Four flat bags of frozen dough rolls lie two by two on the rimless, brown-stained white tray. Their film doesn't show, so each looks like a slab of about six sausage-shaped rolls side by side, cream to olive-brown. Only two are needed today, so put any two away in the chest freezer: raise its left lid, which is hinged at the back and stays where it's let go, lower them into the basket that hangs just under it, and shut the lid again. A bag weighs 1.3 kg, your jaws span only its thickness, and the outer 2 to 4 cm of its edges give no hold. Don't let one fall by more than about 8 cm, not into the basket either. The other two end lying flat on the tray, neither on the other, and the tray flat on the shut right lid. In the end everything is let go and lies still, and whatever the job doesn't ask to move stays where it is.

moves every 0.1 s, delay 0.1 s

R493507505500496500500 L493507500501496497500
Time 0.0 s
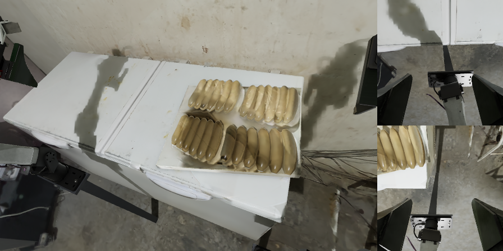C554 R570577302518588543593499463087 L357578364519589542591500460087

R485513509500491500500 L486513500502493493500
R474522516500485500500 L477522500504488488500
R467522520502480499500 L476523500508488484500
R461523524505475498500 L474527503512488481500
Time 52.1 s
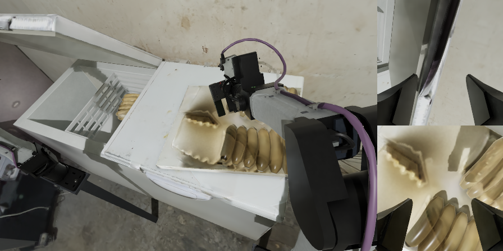C554 R511629361477565572595500530086 L301546413482543588489410542071

L502494500
L501495500
L501496500
L500498500
hold
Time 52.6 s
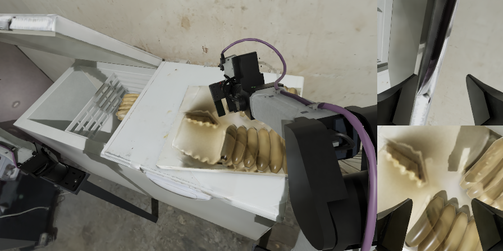C554 R511629361477565572595500530086 L301545413483542589490409541071

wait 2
L499503507
L498506514
L495511525499499501500
L493516536
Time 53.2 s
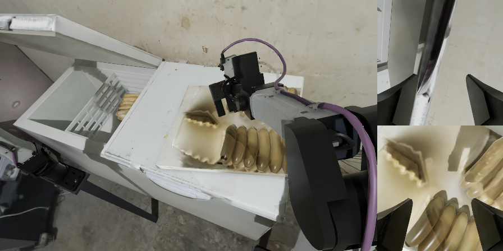C554 R511629361477565572595500530086 L301545414484542589490409541071

L489521538
L486521533500496501500
L485519529501495502500
L486523528501496501500
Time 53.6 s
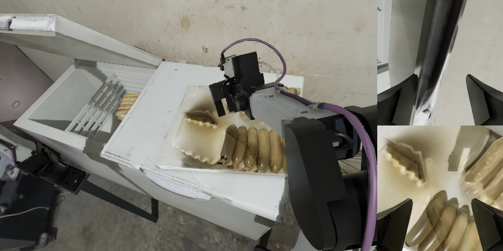C554 R511629361477565572595500530086 L301550424486543589492410543071

L484529516500496500495
L482533503499496499495
L480534487498496500495
L480533474497496500500
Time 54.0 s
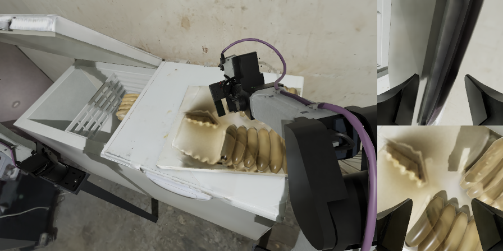C554 R511629361477565572595500530086 L300557428487542590491409541066

L476544462494496500500
L473552456492496500500
L472559453494497501494
L472562453495497502494
